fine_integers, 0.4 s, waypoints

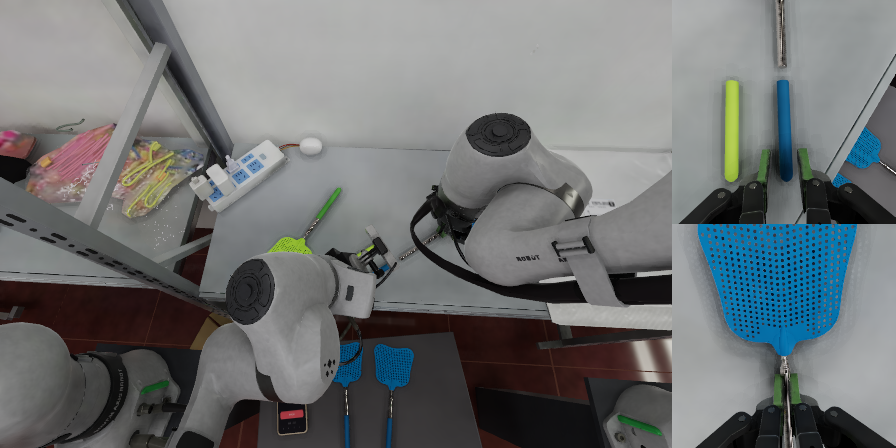R 355 -131 19, 7 -10 -99, -82 -58 0, 8. L 232 46 26, 29 -39 -87, -81 -58 -1, 27. Camera 66 71 654, 42 6 -91, 7 -100 -3
35488,-13121,1871,27359,-14195,1695,848,23150,4570,2609,25246,-13054,6671,2748

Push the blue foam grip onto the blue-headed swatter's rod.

35578,-13174,1668,27302,-14165,1696,24,23015,4420,1583,25101,-12897,6669,2702
